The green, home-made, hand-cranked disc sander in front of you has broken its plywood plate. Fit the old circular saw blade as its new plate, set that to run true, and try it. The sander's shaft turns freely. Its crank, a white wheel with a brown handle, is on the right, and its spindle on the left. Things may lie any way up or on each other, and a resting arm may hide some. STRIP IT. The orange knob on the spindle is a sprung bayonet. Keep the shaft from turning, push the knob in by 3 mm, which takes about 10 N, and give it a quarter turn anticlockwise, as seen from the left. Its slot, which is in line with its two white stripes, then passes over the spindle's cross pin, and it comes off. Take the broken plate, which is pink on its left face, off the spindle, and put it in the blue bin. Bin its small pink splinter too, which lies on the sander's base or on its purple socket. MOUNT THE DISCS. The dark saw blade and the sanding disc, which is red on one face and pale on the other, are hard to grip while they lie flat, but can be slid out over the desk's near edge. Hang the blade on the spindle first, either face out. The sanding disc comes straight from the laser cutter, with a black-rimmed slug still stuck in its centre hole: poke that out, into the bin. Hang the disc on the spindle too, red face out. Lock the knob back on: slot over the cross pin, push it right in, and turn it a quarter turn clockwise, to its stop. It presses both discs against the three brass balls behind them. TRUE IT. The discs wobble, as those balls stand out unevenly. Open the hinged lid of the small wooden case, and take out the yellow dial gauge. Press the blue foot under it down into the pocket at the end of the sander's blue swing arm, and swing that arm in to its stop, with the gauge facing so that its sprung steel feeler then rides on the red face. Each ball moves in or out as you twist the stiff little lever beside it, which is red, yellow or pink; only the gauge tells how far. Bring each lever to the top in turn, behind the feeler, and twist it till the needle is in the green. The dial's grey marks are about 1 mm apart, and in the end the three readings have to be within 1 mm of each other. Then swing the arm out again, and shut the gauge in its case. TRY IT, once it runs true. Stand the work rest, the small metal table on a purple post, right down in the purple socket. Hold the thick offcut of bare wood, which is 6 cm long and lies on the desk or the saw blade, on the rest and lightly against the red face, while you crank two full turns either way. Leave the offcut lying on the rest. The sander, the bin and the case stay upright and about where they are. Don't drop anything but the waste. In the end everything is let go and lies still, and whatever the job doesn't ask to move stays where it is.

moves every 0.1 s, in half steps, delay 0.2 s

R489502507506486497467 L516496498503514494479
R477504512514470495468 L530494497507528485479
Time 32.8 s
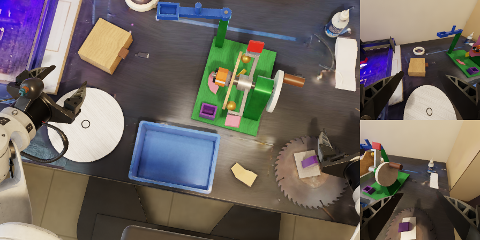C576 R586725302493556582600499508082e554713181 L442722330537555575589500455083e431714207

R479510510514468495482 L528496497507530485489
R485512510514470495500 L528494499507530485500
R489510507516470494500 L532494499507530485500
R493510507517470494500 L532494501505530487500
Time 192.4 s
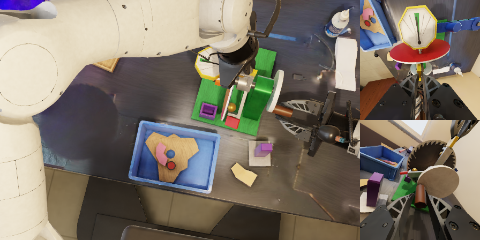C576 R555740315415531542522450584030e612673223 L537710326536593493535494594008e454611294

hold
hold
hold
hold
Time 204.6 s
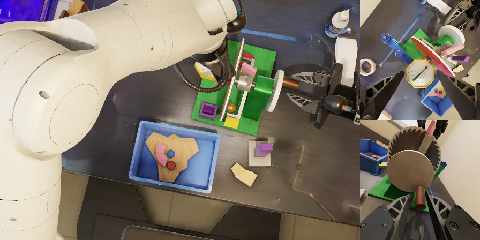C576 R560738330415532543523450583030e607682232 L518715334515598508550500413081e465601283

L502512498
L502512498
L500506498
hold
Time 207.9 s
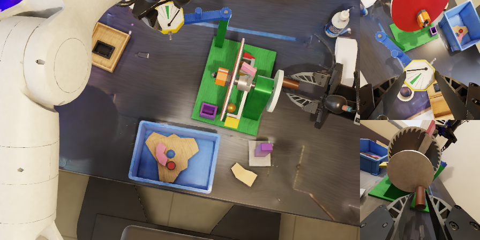C576 R560738330415532543523450583030e607682232 L496718360514598488438500422066e457625300

L501502514500510500490
L501500512500508500490
L501500510500508500490
L501500510500510500490
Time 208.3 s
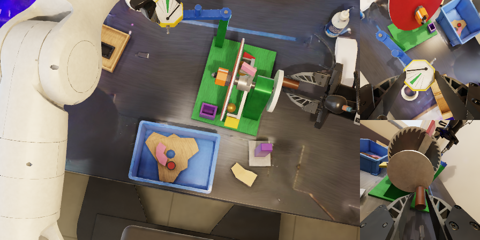C576 R560738330415532543523450583030e607682232 L495718363513598487431499428066e459631301

L501500510500510500490
L503502508
hold
hold
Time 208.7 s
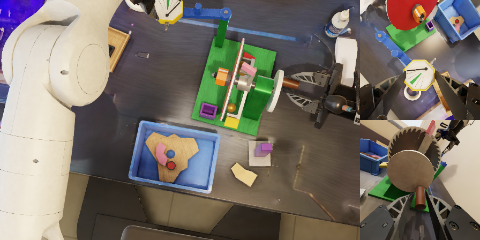C576 R560738330415532543523450583030e607682232 L495718365512598486426499432066e461635302

hold
hold
R500500500500500500516 L502488498
R500500500500500500516 L502476498
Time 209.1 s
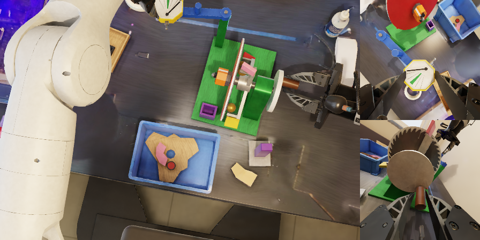C576 R560738330415532543523450583030e607682232 L495718365512598486426499432066e461636302

R522488484498498498508 L494462497502490500490
R545476469 L485458491502482500490
R548478475498500498500 L479460494500486502490
R522476462487498493500 L475470493502478502490
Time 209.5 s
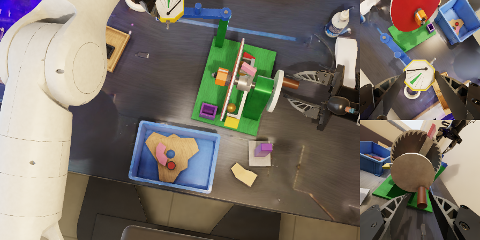C576 R562737328415533541522451584045e608681230 L495714364512598487429499429066e460631301

R508468445477496488500 L468482485502468502490
R504472459485494491500 L471484487500478500490
R492494459483494492500 L471484489502476500490
R486512443471494489500 L466488483502464502490
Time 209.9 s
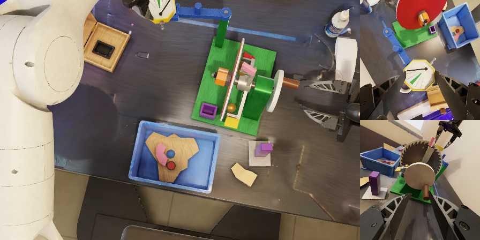C576 R568732320416541536518459589045e612673224 L491710361513599490442499418066e454621298

R479520436470494485500 L462486480502464502490
R472526441472494485500 L466486483502466500490
R480516464483494492500 L479490490502480500490e467480487
R478510464483494492500 L479494490502478500490e463482488
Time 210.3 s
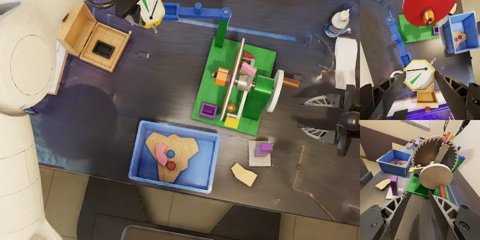C576 R565735308420555524512476596045e614668220 L485709358514599494464500407066e448613295

R471516449476494484500 L478496484502468498490
R476508464485494490500 L483496488502480498490
R474502464485492490500 L481498490504478498490
R468504447478492484500 L474502487504466498490
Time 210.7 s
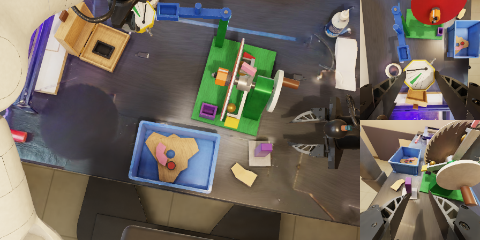C576 R560738300424564512507490599045e615666219 L480709356515599498481501402066e442609292

R474498464487494491500 L481498488502478500490
R493498489 L483500490502478500490
L479506488504468498490
L474510485504464496490e450496483
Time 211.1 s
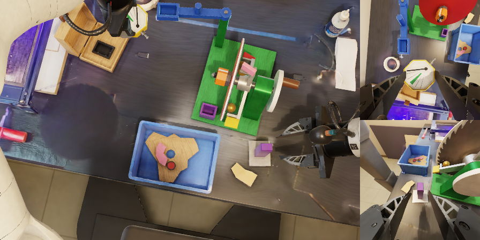C576 R555739292429570502502500600045e615665218 L477709354515599503500504400066e437606289

L476508486504464496490e448500485
L482510486504464496490
L482514486504464496490
L482516486504464496490
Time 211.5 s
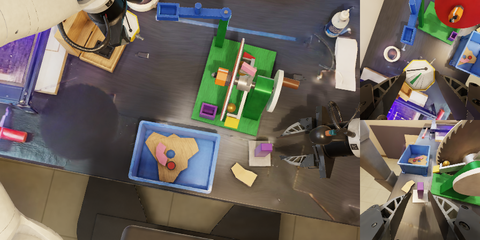C576 R555739292429570501502500600045e615665218 L472712351515598511526507404066e429605286

L481516488504464496490
L483518490501464494490e459516492
L483520490501464494490e461518494
L485522491501464494490
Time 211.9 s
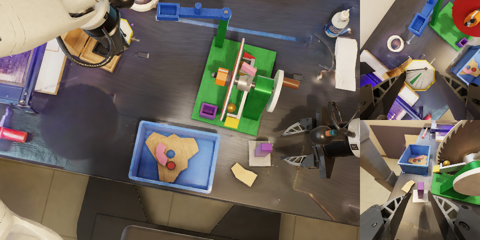C576 R555739292429570501502500600045e615665218 L467716349513597518552509415066e423606284

L485524491501464494490
L485526495502464496490
L483528494502464496490
L483528496502466496490e484518506
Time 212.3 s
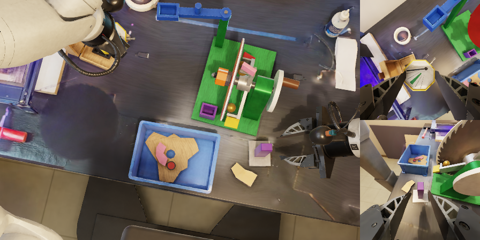C576 R555739292429570501502500600045e615665218 L464720349511597523574508433066e417609283

L484528498499466494490e487520507
L488528501497464494490
L484530504498462496490
L485530510498462496490
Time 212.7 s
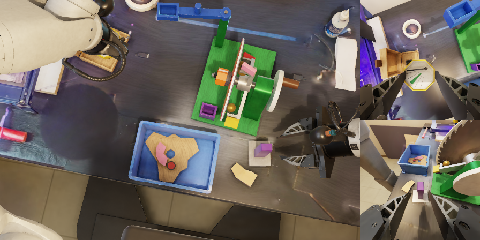C576 R555739292429570501502500600045e615665218 L461726349508596527589505455066e416612285

L487530511497464494490
L488528515498464496490e498530516
L488530515496464496490e496536519
L490530519495464494490
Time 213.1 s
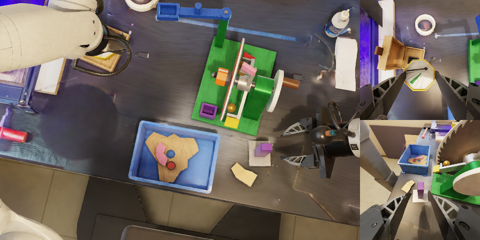C576 R555739292429570501502500600045e615665218 L457732351503596527598502482066e417615288

L486532520496464496490
L486530524494464499490
L489530525492464499490e494560521
L491530527494468499490e486568518
